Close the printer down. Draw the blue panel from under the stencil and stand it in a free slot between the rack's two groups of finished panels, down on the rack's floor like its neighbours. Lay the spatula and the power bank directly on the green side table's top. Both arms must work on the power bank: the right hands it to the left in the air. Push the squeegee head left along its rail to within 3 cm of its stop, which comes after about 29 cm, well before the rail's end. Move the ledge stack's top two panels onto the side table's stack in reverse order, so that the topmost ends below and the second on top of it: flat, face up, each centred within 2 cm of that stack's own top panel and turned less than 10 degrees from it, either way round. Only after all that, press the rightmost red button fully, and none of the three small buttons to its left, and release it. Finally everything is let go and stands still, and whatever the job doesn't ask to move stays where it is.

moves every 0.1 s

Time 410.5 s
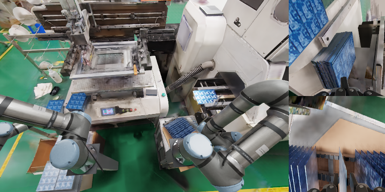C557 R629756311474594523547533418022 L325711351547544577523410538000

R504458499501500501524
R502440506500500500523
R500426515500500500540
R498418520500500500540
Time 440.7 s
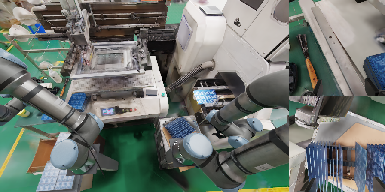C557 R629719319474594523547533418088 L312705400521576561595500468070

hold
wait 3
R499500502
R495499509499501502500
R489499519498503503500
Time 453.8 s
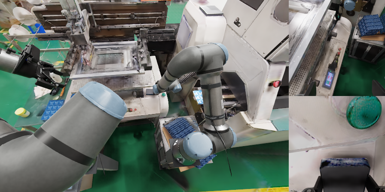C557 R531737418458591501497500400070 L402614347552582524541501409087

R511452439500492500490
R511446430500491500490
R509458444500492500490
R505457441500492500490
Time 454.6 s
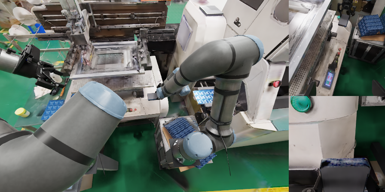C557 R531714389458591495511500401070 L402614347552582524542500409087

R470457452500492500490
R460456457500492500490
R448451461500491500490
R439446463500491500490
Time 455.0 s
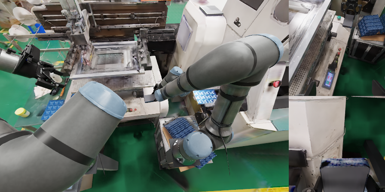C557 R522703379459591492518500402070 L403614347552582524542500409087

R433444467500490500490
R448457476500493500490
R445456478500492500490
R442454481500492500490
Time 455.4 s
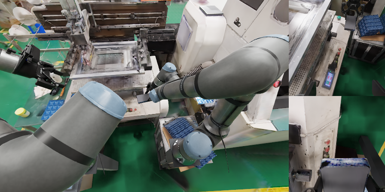C557 R508691372459591489525500403070 L403614347552582524542500409087

R435449481500491500490
R430445482500490500490
R445456486500493500490
R443455486500492500490
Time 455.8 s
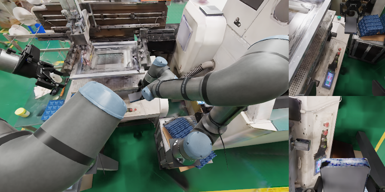C557 R493680368460591486532500405070 L403614347552582524542500409087

R441453486500492500490
R434449486500491500490
R429445485500492500490
R444456488500494500490
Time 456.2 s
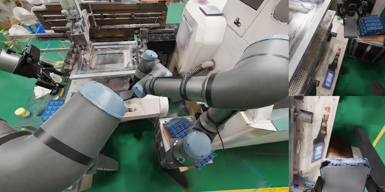C557 R478668365461591484538499408070 L403614347552582524542500409087

R443455488500495500490
R441454488500496500490
R434449487
R428445486
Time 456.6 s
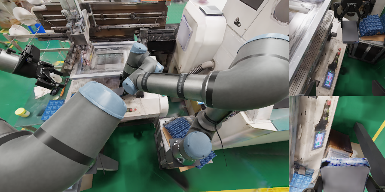C557 R464657362462591482541500409070 L403614347552582524542500409087

R444457489
R442456489
R440455489
R434450488
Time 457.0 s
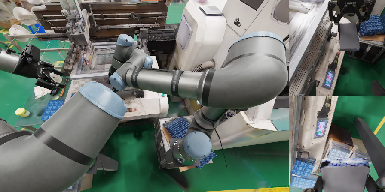C557 R449646360462591482542499409070 L403614347552582524542500409087

R428446487
R444457490
R442456489
R440455489
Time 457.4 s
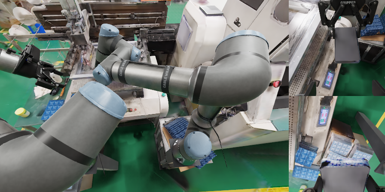C557 R434634357462591482542499409070 L403614347552582524542500409087

R434450488
R447460490
R463472493
R478484495
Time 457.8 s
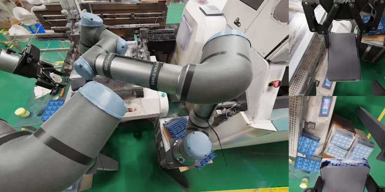C557 R421624355462591482542499409070 L403614347552582524542500409087

R489492497
R495497499
hold
R503503501
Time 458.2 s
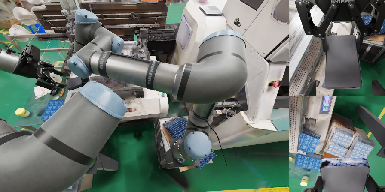C557 R418622354462591482542499409070 L403614347552582524542500409087

R504503501
R504503501
R504503501
R503501501
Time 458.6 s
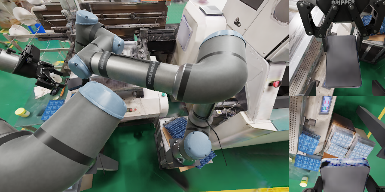C557 R419623354462591482542499409070 L403614347552582524542500409087

hold
hold
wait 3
L502504501
L505507502
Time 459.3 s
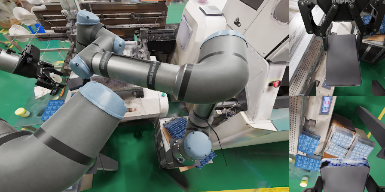C557 R419623355462591482542500409070 L402614347552582524542500409087

L507510502
L508512503
L508512503
L508512503
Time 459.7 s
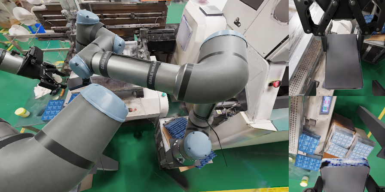C557 R419623355462591482542500409070 L404617347552582524542501409087

L507511503
L507510503
L506509502
L506508502
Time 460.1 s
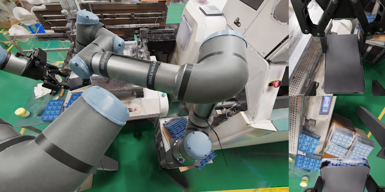C557 R419623354462591482542499409070 L405619348552582524542501409087

L506508502
L505507502
L505506501
L504506501
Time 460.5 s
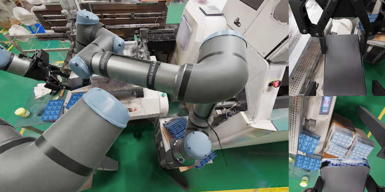C557 R419623354462591482542499409070 L407621349552582524542501409087

L504505501
L503505501
L503505501
L503504501
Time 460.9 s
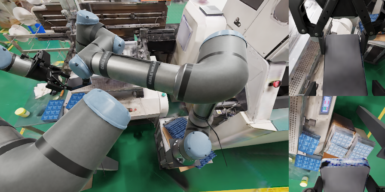C557 R419623354462591482542499409070 L407622349552582524542501409087

L503504501
L503504501
L504504501
L504504501
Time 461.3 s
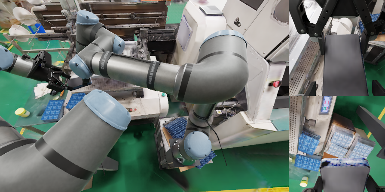C557 R419623354462591482542499409070 L408622349552582524542501409087

L504505501
L503505501
L503504501499500500460
L502503500499500500460
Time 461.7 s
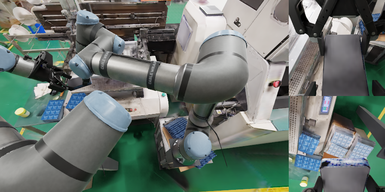C557 R419623354462591482542499409070 L408623349552582524542501409087

L501502500499500500460
L501501500
L501501500500500499460
L501501500500500499460
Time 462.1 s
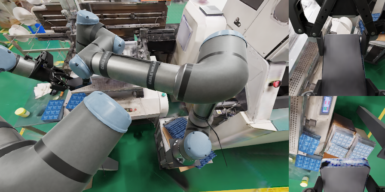C557 R419623355462591482542500409070 L408623349552582524542500409070

L501500500500500499460
L501500500500500499460
hold
hold
R500500499500500501519
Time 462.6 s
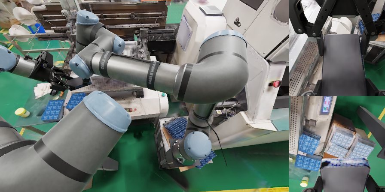C557 R419623355462591482542500409070 L409623349552582524541500409070

R500500499500500501519
R500500499500500501519
R500499499500500500519
R511479501500500500512
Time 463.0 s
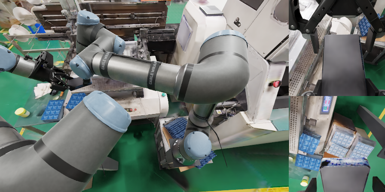C557 R419623355462591482542500409087 L409623349552582524541500409070

R522459503
R538445494500500500471
R550438485500500500471
R560437475500500500460
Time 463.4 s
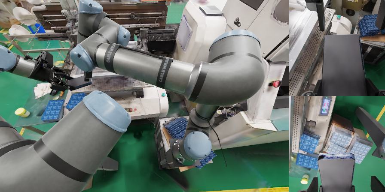C557 R427612353462591482542500409077 L409623349552582524542500409070

R548453478500500500460
R552455474500500500463
R554455472500500500460
R560451468500500500460
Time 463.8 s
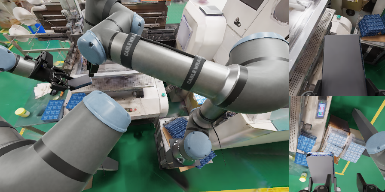C557 R440600347461591482542500409040 L409623349553582524542500409070

R548461474500500500460
R534473482500500499464
R520485490500500499477
R510493495500500499489
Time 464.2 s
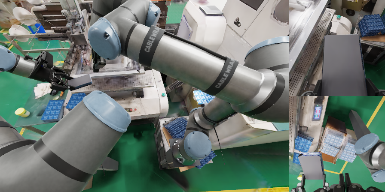C557 R449592342462591482542500409003 L409623349553582524542500409070

R505497498500500500495
R502499499
hold
hold
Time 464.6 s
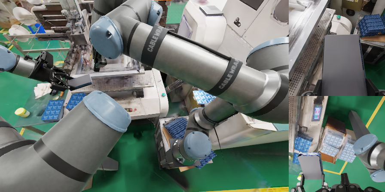C557 R450591342461591483542500409001 L409623349552582524542500409070

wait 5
L490504503500498500490
L463515511499494500490
L425532519498489500490
L384553522496483500490
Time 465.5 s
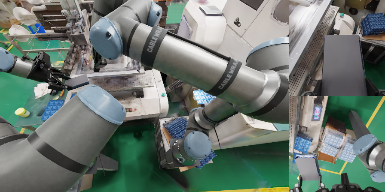C557 R450592342461591482542500409001 L401626352551582525545499411070

L398548518497485500490
L376564512496482500490
L407550506497486500490
L390565499496483500490
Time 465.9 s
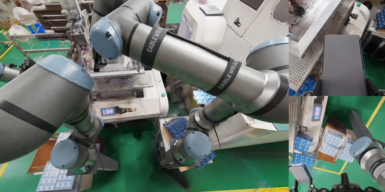C557 R450592342461591482542500409001 L374640355547583530557497418070

L383575490496482500490
L406562490497485500490
L410564485497485500490
L431552485498488500490
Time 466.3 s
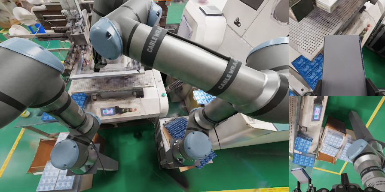C557 R450592342462591482542500409001 L349655353543584533567495426070

L452538488498492500490
L470524492499495500490
L484514495499497500490
L492507497
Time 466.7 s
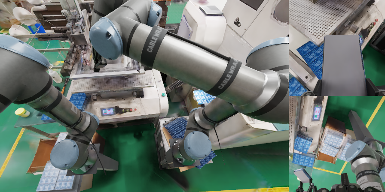C557 R450592342462591482542500409001 L340663351541584535571494430070

L496503499
L498501499
hold
hold
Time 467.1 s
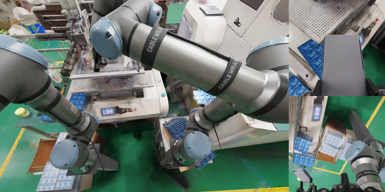C557 R450592342462591482542500409001 L339663351541584535572494431070

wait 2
L496502501
L482510504500496500490
L460522507500492501490
L435537510500486502490
L411554512500481502490
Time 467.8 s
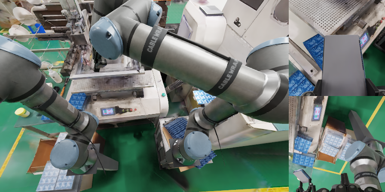C557 R450592342461591482542500409001 L331668352538585537576494435070

L391571512500476503490
L411560509501481502490
L403572507501478502490
L398585504502476502490
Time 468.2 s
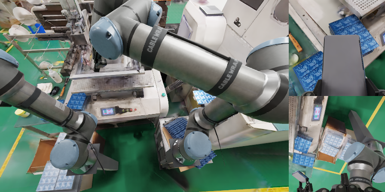C557 R450592342461591482542500409001 L308683355530585543586496450070

L419571502501480502490
L412585499502477502490
L412597495503475502490
L431579495502480501490
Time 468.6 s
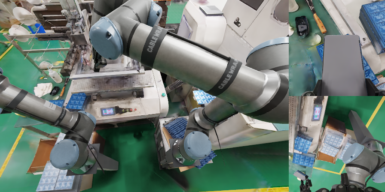C557 R450592342461591482542500409001 L286704355519585549594498467070

L430590491503479501490
L436594489504478501490
L439600486504478501490
L447598485504478501490
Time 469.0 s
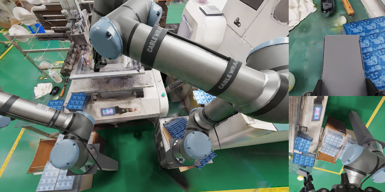C557 R450592342461591482542500409001 L270726352509584554599499485070

L458586486504481501490
L471566489503486501490
L482543493502491500490
L491525496502495500490
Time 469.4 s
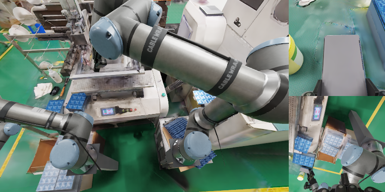C557 R450592342461591482542500409001 L261743349501582557600500498070

L496513498
L498506500
L499503500
hold
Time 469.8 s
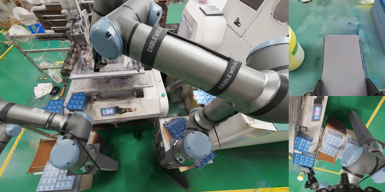C557 R450592342461591482542500409001 L261745349501582557600500499070

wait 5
L500500500
L500501500
L500502500
L500503500
L500503500
L500504500
L500504500
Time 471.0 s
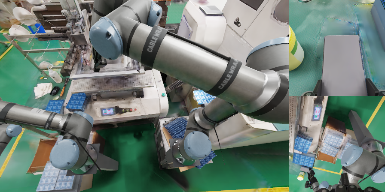C557 R450592342461591482542500409001 L260746349501582558600500499070

L500504500
L500504500
L500504500
L500504500
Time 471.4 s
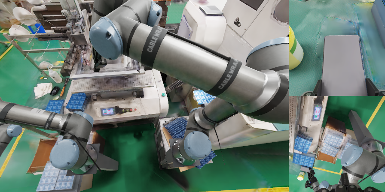C557 R450592342461591482542500409001 L260747349501582558600500499070

L500504500
L500504500
L500504500
L500500500
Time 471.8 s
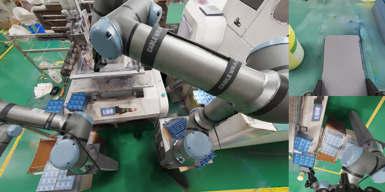C557 R450592342461591482542500409001 L260747349500582558600500499070

hold
L501499500
hold
L501499500500500500517
L501499500500500500517
L500499500500500500517
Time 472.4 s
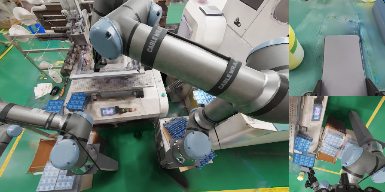C557 R450592342461591482542500409001 L260747349500582558600500499071

L500499500500500500517
L500479498500500500515
L500459496
L500441491
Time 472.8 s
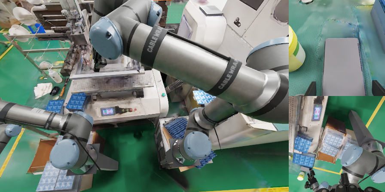C557 R450592342461591482542500409001 L260743349500582558600500499087

L500429487
L500423483
L500420481
L500419479
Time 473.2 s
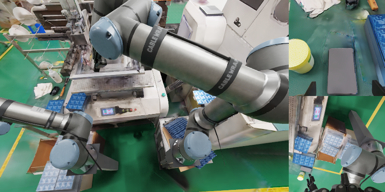C557 R450592342461591482542500409001 L260725345500582558600500499087

L501419479
L501439483
L501458489
L501477493
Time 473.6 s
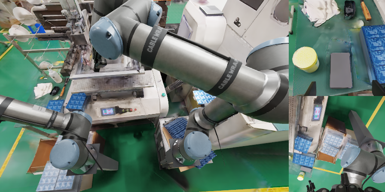C557 R450592342461591482542500409001 L260709341500582558600500499087

L500489497
L500495498
L500498499
hold
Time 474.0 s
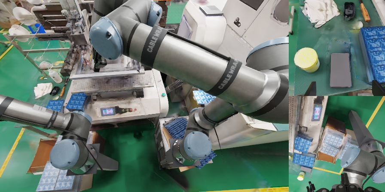C557 R450592342461591482542500409001 L260707340500582558600500499087

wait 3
R498503502
R493513506500501499500
R485529514501502498500
R477550524502503497500
R469572533504505496500
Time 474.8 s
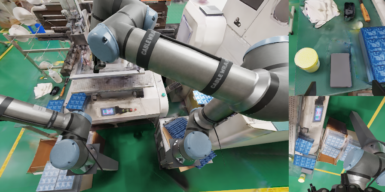C557 R447597345462591484541500409001 L260707340500582558600500499087

R464594541505506494500
R462615547506507493500
R471594538505505495500
R474609540506506494500
